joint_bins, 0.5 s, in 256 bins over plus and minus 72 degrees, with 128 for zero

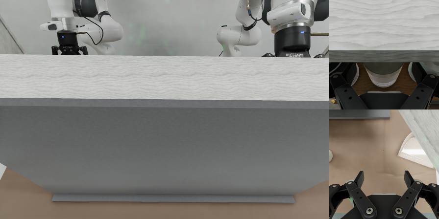R joints 9 -59 -16 -158 -16 128 6, 374 -447 273, 47 0 -88, 0 -100 0, 87. L joints -12 2 -4 -88 16 143 -20, 742 281 521, 81 0 -59, 0 -100 0, 88. Camera 1055 -30 879, -60 0 -80, -1 100 1

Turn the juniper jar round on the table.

128 128 128 128 128 128 128 255 128 118 130 125 113 105 144 255
